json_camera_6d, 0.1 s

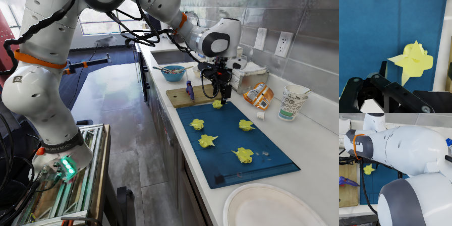R 241 -65 812, 3 83 56, -18 -54 82, 88. Camera 451, -4 -83 -55
{"arm": {"position": [0.241, -0.065, 0.812], "rotation": [-0.983, 0.126, -0.137, -0.183, -0.542, 0.820], "gripper": 0.088}}

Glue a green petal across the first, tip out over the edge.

{"arm": {"position": [0.241, -0.077, 0.804], "rotation": [-0.983, 0.126, -0.136, -0.183, -0.542, 0.820], "gripper": 0.088}}
